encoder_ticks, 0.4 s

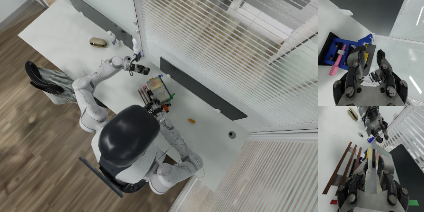R joints -43 -58 6 -108 -85 11 7, 347 145 225, 43 90 -8, 73 -30 61, 23. L joints 56 -30 -51 -72 -55 -7 -52, 504 309 212, 54 -78 -31, 19 -24 95, 24. Camera 139 -96 1312, 17 13 -98, 63 -77 1
1561,1389,2113,824,1082,2169,2126,23,2683,1709,1473,1232,1426,1971,1454,24

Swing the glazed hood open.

1568,1366,2114,846,1084,2164,2136,21,2683,1709,1473,1232,1426,1971,1454,24
